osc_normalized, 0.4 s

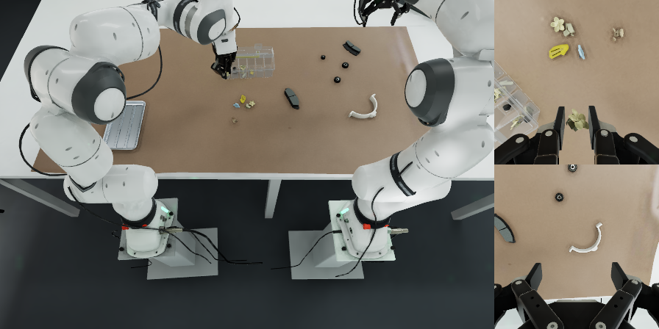R 520 -410 337, -6 -6 -100, -3 -100 6, 87. L 480 103 165, 0 1 -100, -85 53 1, 27. Camera -302 3 987, 43 2 -90, 1 -100 -2

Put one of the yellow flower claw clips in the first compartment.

[0.000, 0.000, 0.000, 0.000, 0.000, 0.000, -1.00, 0.252, 0.052, -0.077, -0.002, -0.001, -0.468, 1.00]
